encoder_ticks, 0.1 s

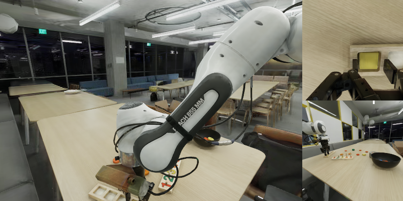R joints 33 24 0 -116 -2 140 103, 509 325 28, 0 0 -100, 93 36 0, 44. Camera 180 566 482, 69 -68 -24, -70 -71 -1
2418,2319,2048,729,2020,3646,3218,44

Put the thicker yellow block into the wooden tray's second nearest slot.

2411,2266,2050,730,2022,3591,3199,44
